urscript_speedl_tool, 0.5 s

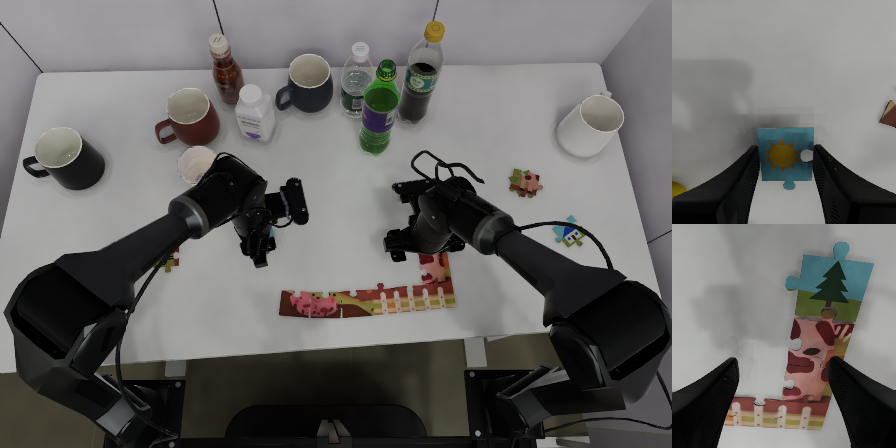R 163 817 258, 0 100 0, 98 0 18, 73. L -119 807 276, 1 100 0, 23 0 -97, 44. Camera 848, 2 94 35, 100 -2 0

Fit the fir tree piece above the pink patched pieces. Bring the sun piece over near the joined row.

speedl(in_tool([0.000, 0.000, 0.000, 0.00, 0.00, 0.00]), a=5) # right
rq_move(67) # right
speedl(in_tool([0.109, 0.012, 0.017, 0.00, -0.02, 0.07]), a=5) # left
rq_move(170) # left
